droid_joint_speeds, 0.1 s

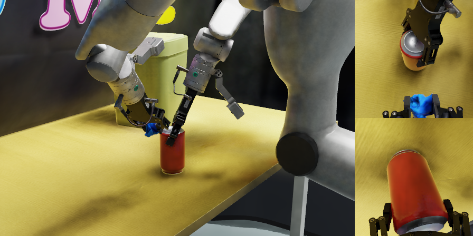R joints 88 0 -116 -100 -37 -8 48, 297 164 93, 23 36 -90, -61 78 16, 70. L joints -10 106 49 -115 -50 -10 -41, 262 277 159, 18 -66 -73, -97 -26 0, 29. Camera -390 1042 484, 58 -76 -29, -80 -60 0

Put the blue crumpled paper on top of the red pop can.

[0.00, 0.00, -0.01, 0.01, -0.01, 0.02, 0.00, 0.00, 0.00, 0.00, 0.00, 0.00, 0.00, 0.00, 0.00, 0.68]
